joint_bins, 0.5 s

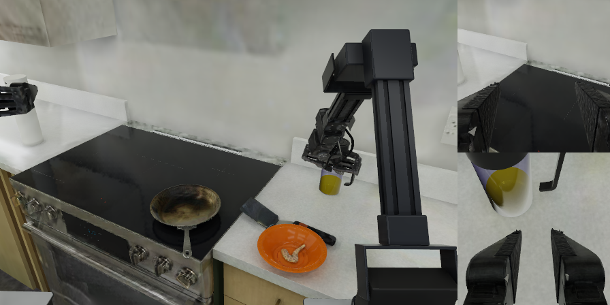R joints 2 37 11 84 -26 -60, 559 -370 143, 63 -43 -65, -56 -83 1, 25. L joints 2 -53 67 2 -14 -1, 306 315 451, 100 6 -4, 6 -100 0, 66. Camera -290 -94 639, 89 3 -46, 3 -100 0

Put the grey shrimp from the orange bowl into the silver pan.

143 113 162 108 137 147 102 128 128 128 128 128 128 255
